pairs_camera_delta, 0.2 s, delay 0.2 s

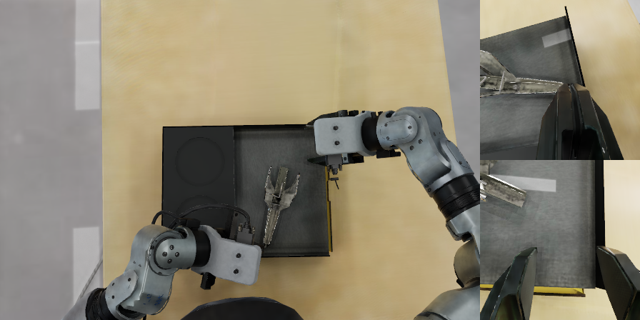R 114 -27 791, -68 9 73, -7 -100 5, 45. L 26 132 744, 75 13 65, -18 98 1, 0. Camera 859, 0 -19 -98

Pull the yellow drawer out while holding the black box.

R: position x=+19 y=+0 z=-11 rotation rx=+9.8 ry=+0.6 rz=+0.1 | L: position x=-12 y=-4 z=+0 rotation rx=-0.6 ry=+0.1 rz=+0.7
